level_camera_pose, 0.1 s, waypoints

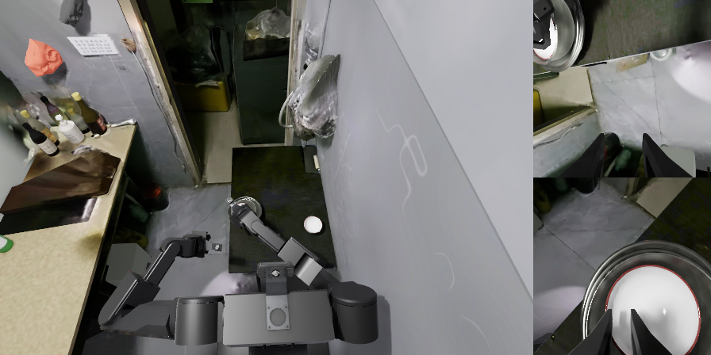R -149 1202 593, -36 78 51, 73 -11 68, 14. L -260 1149 437, 25 86 45, -12 48 -87, 30. Camera 1278, -1 83 55, 100 1 0
R463800398464578551573489568014 L435787359525586545488548413030

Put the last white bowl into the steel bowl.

R465801397465579550574490567014 L435787359524586545489549414030
